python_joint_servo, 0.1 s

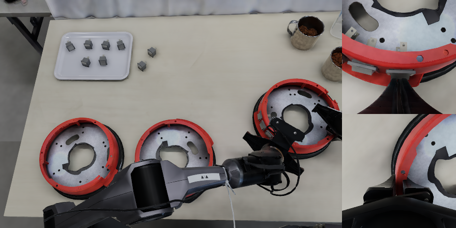R joints -16 103 -53 0 45 23, 282 -377 56, -3 -1 -100, 62 78 -3, 9. L joints -73 137 -105 31 40 -57, 240 -218 56, 45 -31 -84, -57 -82 -1, 2. Camera 0 1 853, 38 8 -92, 6 -100 -7
right.servo_j([-0.275, 1.803, -0.923, 0.000, 0.789, 0.409])
right.gripper.move(0.009)
left.servo_j([-1.274, 2.390, -1.838, 0.535, 0.702, -0.989])
left.gripper.move(0.002)

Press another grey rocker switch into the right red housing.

right.servo_j([-0.273, 1.818, -0.921, 0.011, 0.775, 0.421])
right.gripper.move(0.000)
left.servo_j([-1.279, 2.373, -1.799, 0.549, 0.675, -1.006])
left.gripper.move(0.001)
